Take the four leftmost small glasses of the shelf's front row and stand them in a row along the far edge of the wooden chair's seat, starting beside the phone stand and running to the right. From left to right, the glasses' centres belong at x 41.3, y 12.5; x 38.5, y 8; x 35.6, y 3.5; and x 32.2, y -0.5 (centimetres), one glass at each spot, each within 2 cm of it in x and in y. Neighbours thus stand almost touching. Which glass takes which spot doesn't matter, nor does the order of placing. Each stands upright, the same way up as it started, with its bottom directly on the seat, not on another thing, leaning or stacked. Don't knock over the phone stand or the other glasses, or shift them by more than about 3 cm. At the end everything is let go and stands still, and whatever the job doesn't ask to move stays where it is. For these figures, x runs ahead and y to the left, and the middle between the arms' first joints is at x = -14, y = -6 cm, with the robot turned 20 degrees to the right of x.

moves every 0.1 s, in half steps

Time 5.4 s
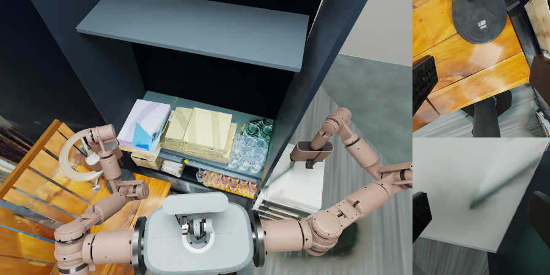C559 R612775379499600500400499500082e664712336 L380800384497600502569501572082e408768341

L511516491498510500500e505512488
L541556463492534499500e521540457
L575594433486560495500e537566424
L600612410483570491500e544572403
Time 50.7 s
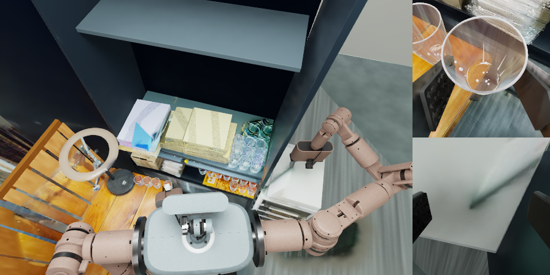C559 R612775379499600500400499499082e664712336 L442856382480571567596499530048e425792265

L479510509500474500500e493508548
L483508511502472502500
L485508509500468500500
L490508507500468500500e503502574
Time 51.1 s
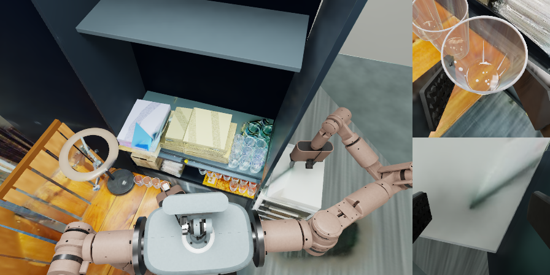C559 R612775379499600500400499499082e664712336 L438859382465571561586499551048e427792275

L487510509500470502500e493502584
L489510511500480504500
L493510510500488502500
L496508506e484502533
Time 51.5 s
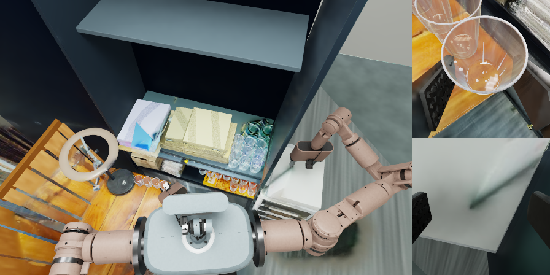C559 R612775379499600500400499499082e664712336 L437861384457571555578499562048e426792286

L498506504e472506528
L496504504
L498502504
L498502502500500500516
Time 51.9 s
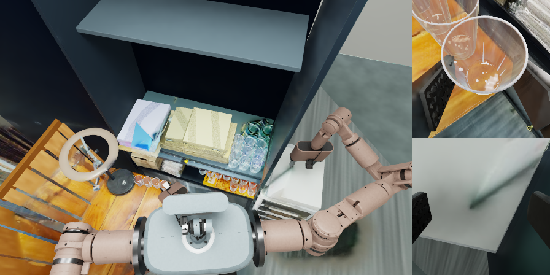C559 R612775379499600500400499499082e664712336 L436862384456571555578499562053e424793290

L500502500500500500516e485502511
L500500500500500500507e487502511
hold
hold
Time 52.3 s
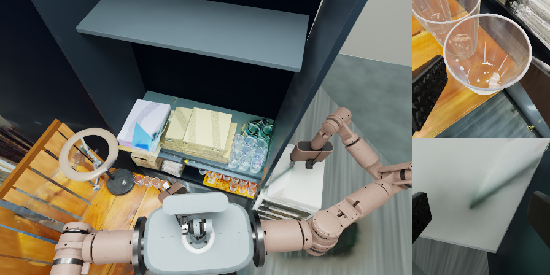C559 R612775379499600500400499499082e664712336 L436862384456571555578500562064e422793291

hold
L502494496
L505490492
L507484490
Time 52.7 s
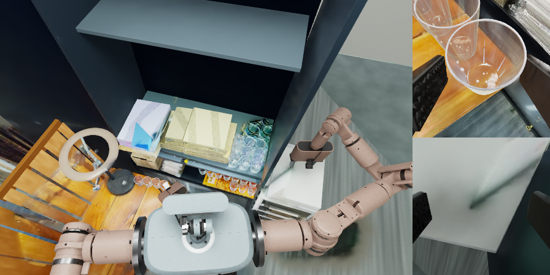C559 R612775379499600500400499499082e664712336 L436860384456571555578500562064e422793291

L509480491e490502507
L509478491e487502511
L506478494
L504478494
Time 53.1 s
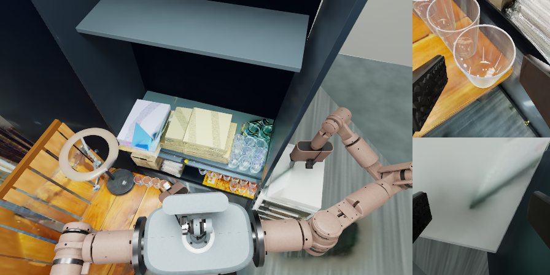C559 R612775379499600500400499499082e664712336 L438856382456571555578499562064e422793291

L507478492
L507476492500500500518
L507476492500500500518
L504476494500500500506
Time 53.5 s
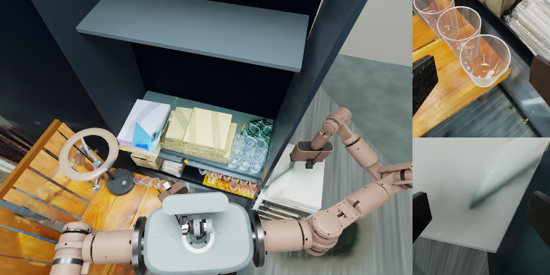C559 R612775379499600500400499499082e664712336 L439851381456571555578500562081e422793290

L504478494
L506476494
L506476494
L502486496
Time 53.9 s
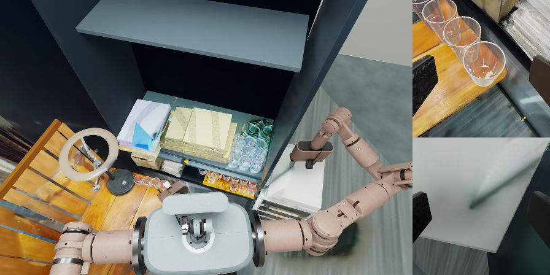C559 R612775379499600500400499499082e664712336 L440846380456571555578500562081e423793289

hold
hold
hold
hold
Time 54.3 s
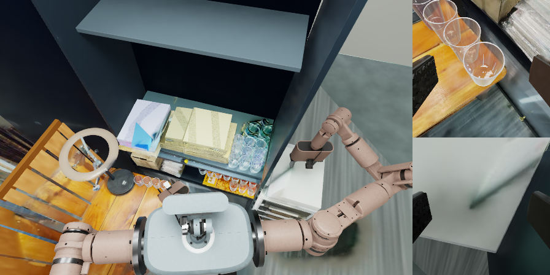C559 R612775379499600500400499499082e664712336 L440846380456571556578500562081e423793289

hold
hold
hold
hold
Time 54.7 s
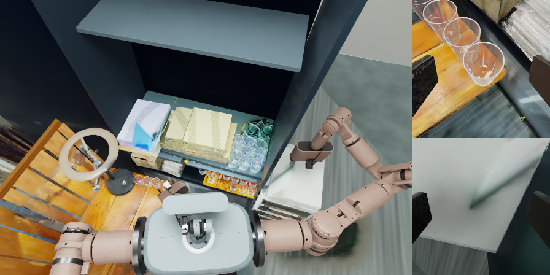C559 R612775379499600500400499499082e664712336 L440846380456571556578500562081e423793289

hold
hold
hold
hold
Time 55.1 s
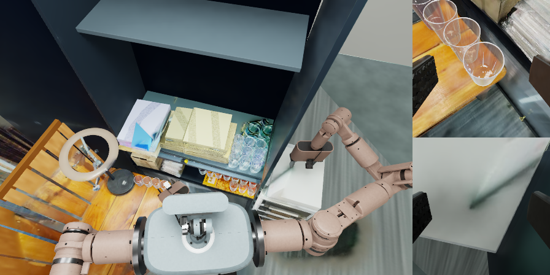C559 R612775379499600500400499499082e664712336 L440846380456571556578500562081e423793289

done
